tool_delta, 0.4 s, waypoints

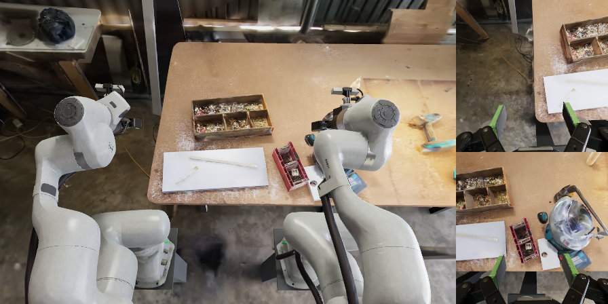R 367 833 532, -2 89 46, 100 2 2, 88. L -348 831 536, 1 88 48, 100 -1 -2, 88. Camera 1229, 1 89 46, 100 -2 0

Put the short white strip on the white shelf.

L496517532500493511493
